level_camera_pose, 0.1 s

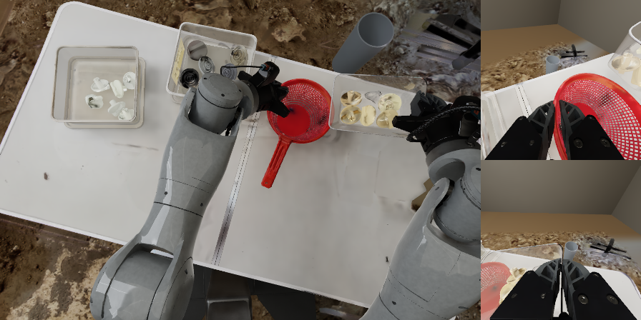R 383 507 194, 15 53 84, 99 -7 -13, 3. L 135 646 266, 65 64 42, 67 -21 -72, 4. Camera 718, 4 99 13, 100 -5 0
R596627298515553584599493487003 L534661317565564542567479428004

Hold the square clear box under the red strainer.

R587621307517545588597479492000 L534662317565564542567479428000
